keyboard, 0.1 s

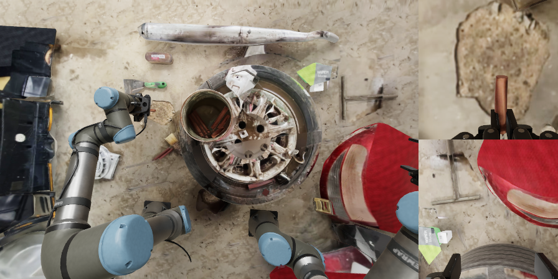R 555 589 -77, 5 98 17, -5 18 -98, 78. L -356 946 83, 8 100 -6, -6 -5 -100, 11. Camera 990, -4 100 -6, 100 4 0

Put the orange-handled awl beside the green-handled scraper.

L> f6 x10
